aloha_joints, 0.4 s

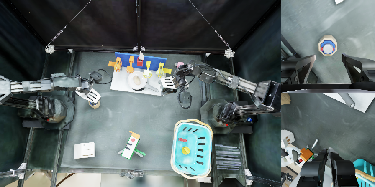R joints -29 -14 25 30 68 -143, 70 -129 213, -30 40 -87, 19 -86 -47, 0. L joints 17 -19 44 0 64 -43, 61 254 114, 0 0 -100, -51 -86 0, 59. Camera -192 -20 1043, 30 0 -95, 3 -100 1
[0.299, -0.329, 0.770, -0.002, 1.125, -0.749, 0.96, -0.509, -0.251, 0.433, 0.529, 1.179, -2.489, 0.00]

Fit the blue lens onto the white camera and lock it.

[0.305, -0.270, 0.834, 0.004, 1.012, -0.751, 0.97, -0.509, -0.251, 0.433, 0.529, 1.179, -2.489, 0.00]
